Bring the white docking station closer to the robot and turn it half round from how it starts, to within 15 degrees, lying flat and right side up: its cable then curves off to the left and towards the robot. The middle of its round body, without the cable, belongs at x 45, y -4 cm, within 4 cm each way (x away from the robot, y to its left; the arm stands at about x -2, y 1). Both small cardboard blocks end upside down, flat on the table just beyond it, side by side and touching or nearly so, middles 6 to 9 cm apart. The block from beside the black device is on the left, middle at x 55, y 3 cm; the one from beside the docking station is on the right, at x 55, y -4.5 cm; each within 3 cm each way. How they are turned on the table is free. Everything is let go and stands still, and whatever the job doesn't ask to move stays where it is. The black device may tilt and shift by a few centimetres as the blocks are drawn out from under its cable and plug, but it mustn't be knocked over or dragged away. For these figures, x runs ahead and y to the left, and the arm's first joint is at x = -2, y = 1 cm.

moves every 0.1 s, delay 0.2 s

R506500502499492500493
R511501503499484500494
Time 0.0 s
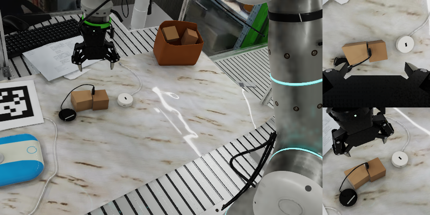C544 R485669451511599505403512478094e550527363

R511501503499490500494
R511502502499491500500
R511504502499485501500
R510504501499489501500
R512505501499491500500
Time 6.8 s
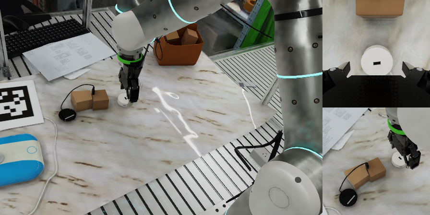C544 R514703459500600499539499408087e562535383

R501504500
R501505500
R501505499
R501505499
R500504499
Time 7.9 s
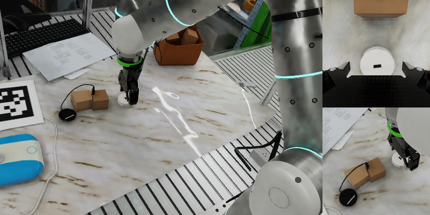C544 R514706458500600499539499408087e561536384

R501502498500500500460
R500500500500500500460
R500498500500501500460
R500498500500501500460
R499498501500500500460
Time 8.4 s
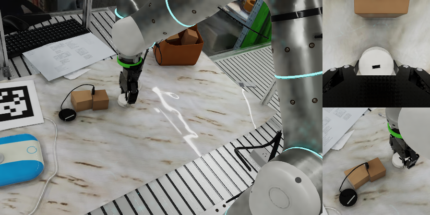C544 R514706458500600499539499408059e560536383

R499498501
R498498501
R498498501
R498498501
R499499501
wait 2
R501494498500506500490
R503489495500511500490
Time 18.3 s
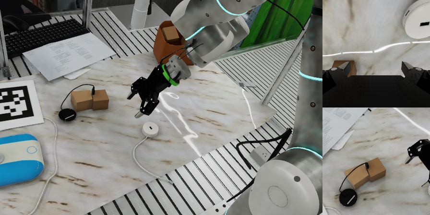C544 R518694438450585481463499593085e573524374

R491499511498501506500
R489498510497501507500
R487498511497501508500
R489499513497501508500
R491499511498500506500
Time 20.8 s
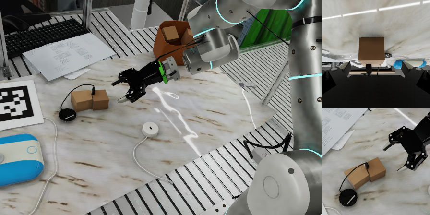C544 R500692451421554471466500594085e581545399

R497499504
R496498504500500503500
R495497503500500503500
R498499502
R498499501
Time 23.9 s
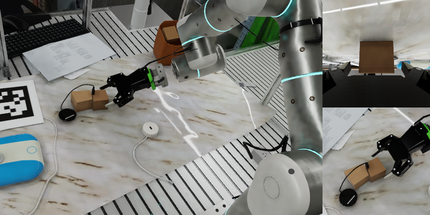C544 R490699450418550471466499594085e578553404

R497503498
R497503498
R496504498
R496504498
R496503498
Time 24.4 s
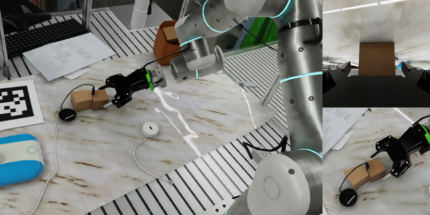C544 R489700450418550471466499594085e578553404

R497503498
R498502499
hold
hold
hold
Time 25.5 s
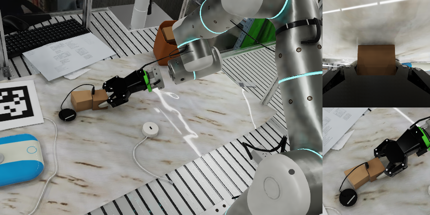C544 R487701449418550471466500594056e577554405

R506499502500500500460
R511498504
R515498507500500499490
R512498507
R510494509502500497490
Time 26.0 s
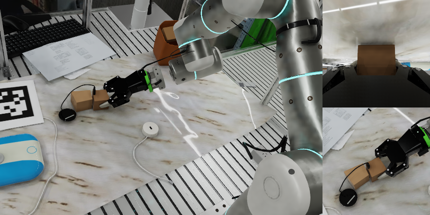C544 R489701449419550470465500594056e577554405

R510492509502500495490
R510489510502500495490
R508490507502499496490
R509491507503499494490
R509490509504500491490
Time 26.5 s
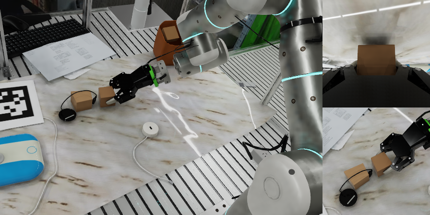C544 R494699453422555471465500594056e577550402

R507487509504499491490
R503487505503499494490
R505491507504499490490
R509493509505499485490
R501490506505498490490
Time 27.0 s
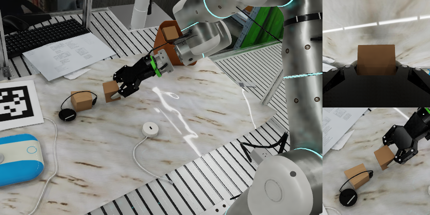C544 R498695456431567474465501594056e573542395

R498492504506498490490
R507500506506499485490
R505497505506498483490
R500496504506497483490
R501497505507497483490
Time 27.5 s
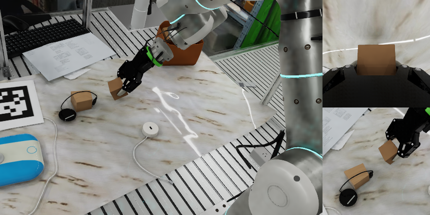C544 R503695461451585480465502594056e564536385

R503498505507497483490
R504499505507497483490
R504499506507498482490
R505499505506498482490
R504500505506497482490
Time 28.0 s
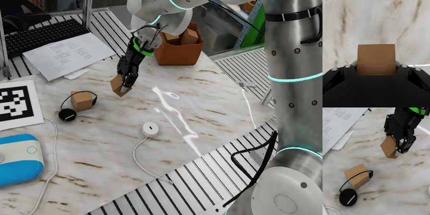C544 R506694465480597489464503593056e551534374

R506502507507498482490
R507502508507498482490
R507502506506497482490
R507502507506497483490
R503501506504498489490
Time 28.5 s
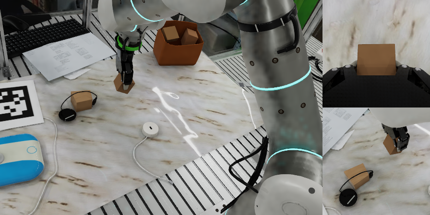C544 R510694469512599499464505593056e536538365

R502504504503499491490
R505504507504500490490
R504506505504499490490
R502506503503499491490
R502506502502499493490
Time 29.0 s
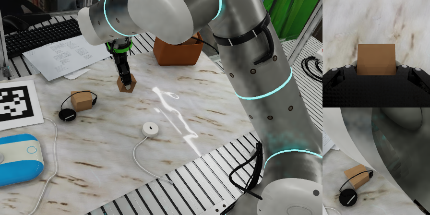C544 R512695471531595506464506593056e525545360

R501505503502499496490
R501504503502500497490
R502503503501500497490
R502503502501500497490
R501503502501500497490
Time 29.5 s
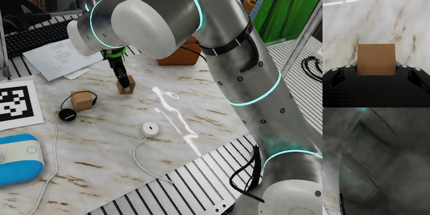C544 R512698471539591509463507593056e519550358

R501503502501500497490
R501503502501500497490
R501503502501499497490
R501503502501500497490
R501503502502500497490
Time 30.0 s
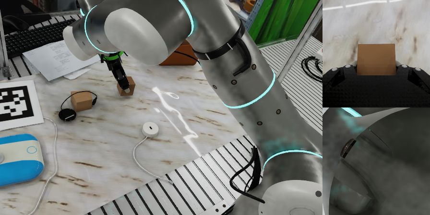C544 R513700472544589510463507593056e517553357

R501502503502500497490
R501503502501500497490
R501503502501500497490
R501501502
hold
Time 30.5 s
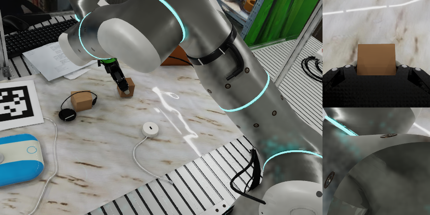C544 R513702472548587512464507593056e514556356

R501499502
R502499502
R502499502
R501499502
hold
hold
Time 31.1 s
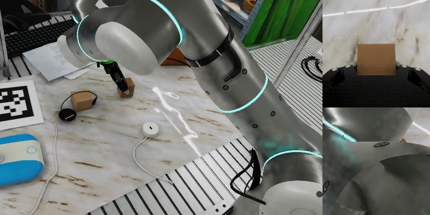C544 R513702472548587513464507593056e513557356

hold
R501499500500500500524
R500498500500500500524
R500493500500499500524
R500487499500498500519
R499484499500497500500
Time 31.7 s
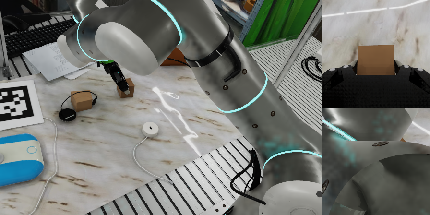C544 R513701472549586513463507593068e513557356

R498484498
R499487497500498501500
R498487496501496501500
R498487493501494500500
R497487490501492500500
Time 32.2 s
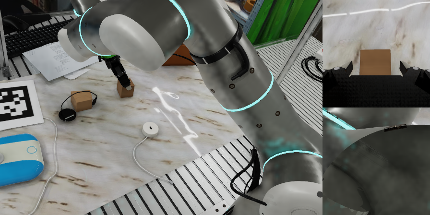C544 R513695473548586515460506591080e515553353

R496491487502490500500
R497495483502488499500
R499499482501489499500
R499501481501489499500
R499500482502488499500
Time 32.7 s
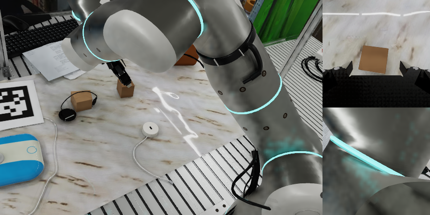C544 R510690470544585527445503583080e517546344

R499502480501487499500
R499503479501487499500
R500502481502488499500
R501502481502488499500
R501502481502487499500
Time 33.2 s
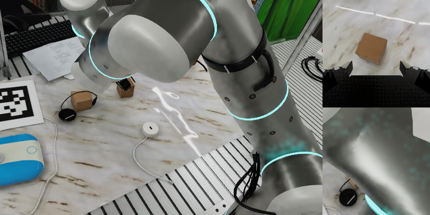C544 R507689463537584540427500569080e518542335

R502502481502487498500
R503503481502488498500
R501502482502488499500
R502502482502487498500
R502503483502488498500
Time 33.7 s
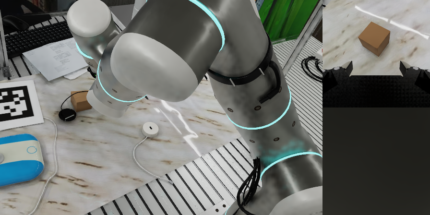C544 R504689457527581551413497550080e518541326

R502503483502488498500
R502503483502487498500
R503503483502488498500
R504504484502488498500
R502503484502487499500
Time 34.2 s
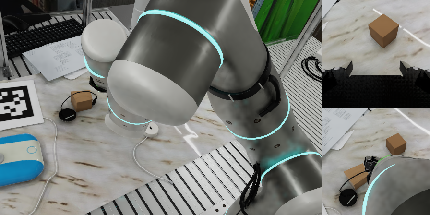C544 R501689450514579560404496528080e516543318

R504503484502488498500
R505504484502489498500
R502504484502488498500
R503504484502488498500
R501505485502488498500
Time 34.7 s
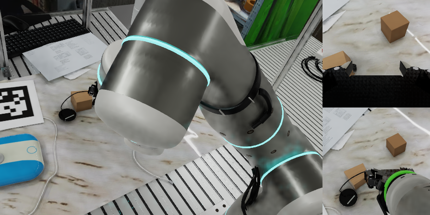C544 R498689443500576565400496505080e513547314

R499506486502489498500
R498506487502489498500
R501505492501493499500e498503504
R501506495501496499500e500500505
R487509490499495500500
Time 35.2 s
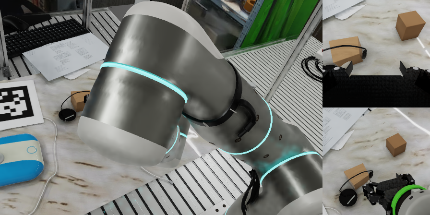C544 R495689438488573568401498484080e509553312

R478509488499493500500
R483505494500494500500
R487505495501495500500
R492503497501497500500
R493504498501497499500
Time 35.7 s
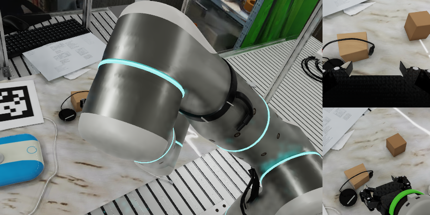C544 R490691435482572567403499475080e509554314

R490503498e501498503
R489503498500498500500e502497504
R483506492498497502500
R488502497
R494502500
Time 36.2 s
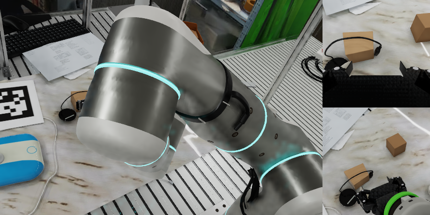C544 R486692435480572567404500472080e508556314

R493502498500498500500
R492502498
R494502499
R495502499500499499500
R495502498
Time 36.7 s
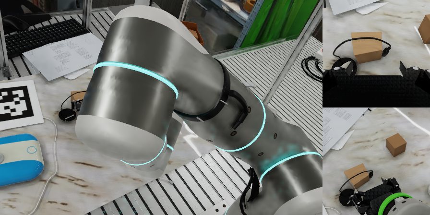C544 R483693435478571566405499470080e507556315

R494501498501498500500
R494501499e502497504
R497502499e503495505
R488505492498499502500
R490502494
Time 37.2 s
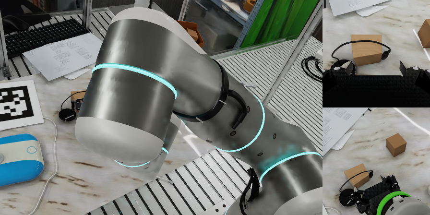C544 R482693436478570568405501468080e507557315

R495501498
R495501499
R495501499
R495501499500498500500
R496501499
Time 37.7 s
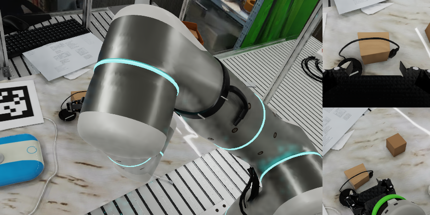C544 R479694435477571566406500467080e508556316

hold
hold
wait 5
R498502504
R497504509
R496506511
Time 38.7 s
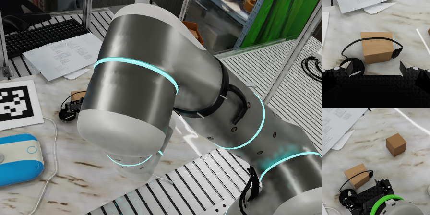C544 R477694434476571566406500466080e507556317

R497505511
R497505509
R497504508
R498504506
R498504506
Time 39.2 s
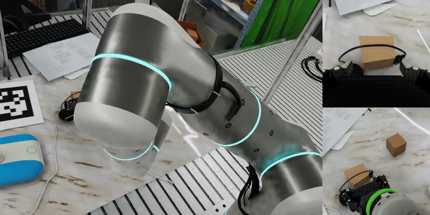C544 R476697439475571566406500466080e506559321

R499504506
R499503506
R499503505
R499503505
R499503504
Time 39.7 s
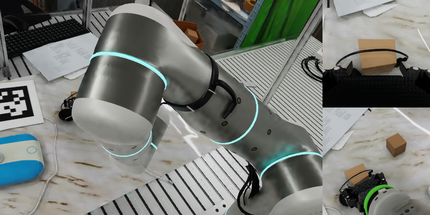C544 R475698442475571566406500466080e505560324

R500503504
R500503503
R500503503
R499502503
R499502503
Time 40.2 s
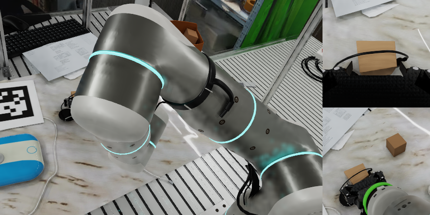C544 R475699443476571566406500466080e505561326

R499502503
R499502503
R499502504
R499502504
R500502503
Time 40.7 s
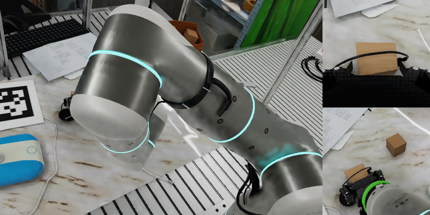C544 R474700445475571566406500466080e504562327

R500502502
hold
hold
hold
hold
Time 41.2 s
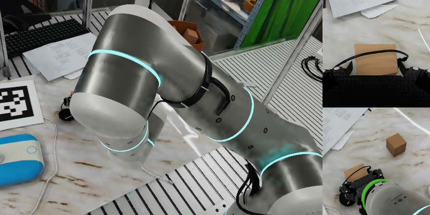C544 R474701446476571566406500466080e504563328

R500501501500501500460
R499501501500501500460
R499501501500501500460
R500500501500500500460
R500500500500500500460
R501500500500500500460
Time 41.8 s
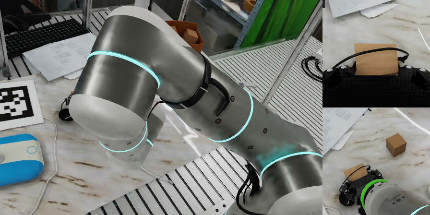C544 R474701446476571566406500466066e504563328

hold
R501494498
R502489495
R501487495
R501490491
R501494488
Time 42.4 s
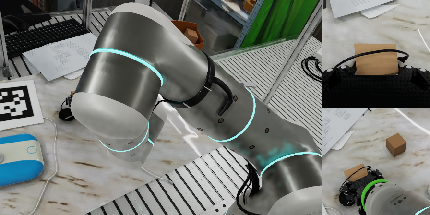C544 R474700445476571566406500466066e505562326

R500496484
R500497487
R502497488
R504497487
R505498486
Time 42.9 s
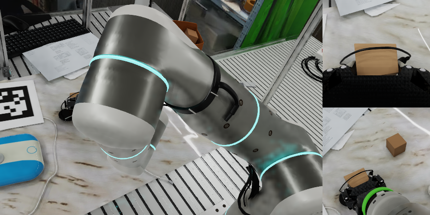C544 R474697439476571566406500466066e506559321

R504498486
R504499487
R503499487
R502499490
R504495490
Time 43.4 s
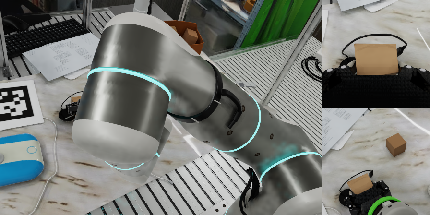C544 R477697434476571566406500466066e506559315

R507492490
R508490490
R508489491e510484494
R508489491e511484494
R502493487
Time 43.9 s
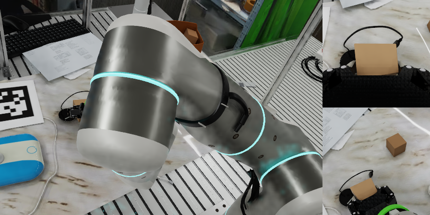C544 R480694430476571567406500466066e508556312

R500497491
R501498497
hold
hold
hold
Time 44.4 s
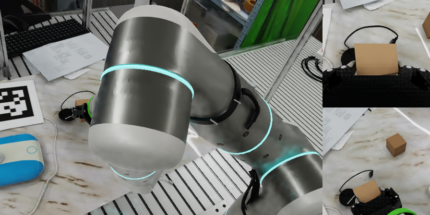C544 R481692427476571566406500466066e511552311

hold
R507500500496503502490
R513499500492506503490
R517498502490508504490
R510496502493506504490
R510497502492507505490
R512499500490508505490
R514497503490508505490
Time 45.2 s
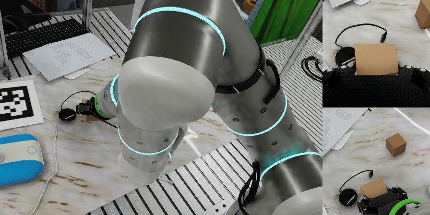C544 R486692426478577560404492475066e518541322

R513497504488510507490
R514498504485512508490
R512496506484512508490e559468551
R508493508485513509490
R496491506485513511490
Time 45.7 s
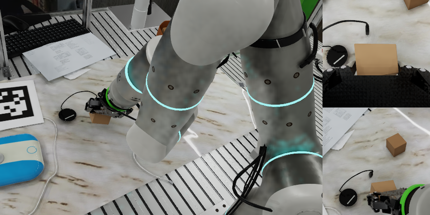C544 R495693426481587545402482494066e535528340

R498493507485512510490
R504494509485513510490
R503493510485513510490
R503493510485513509490
R502492511485513509490e540499519
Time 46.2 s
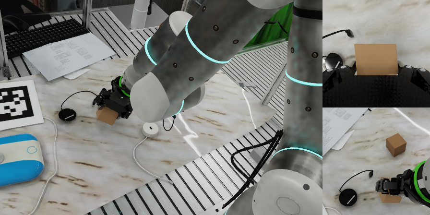C544 R500694427476594525407471521066e562520360

R502493512485512509490
R501492516486513509490
R504493517487514509490
R507496515486513508490
R508497514485513508490
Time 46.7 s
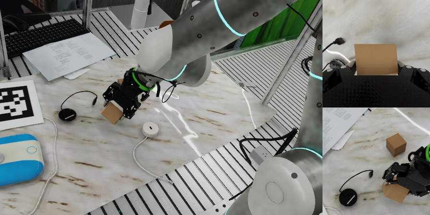C544 R503693429467594504418469548066e581520369

R509496516486513508490
R510497516486513507490
R510499515486513507490
R510500515486513507490
R511501514486513507490
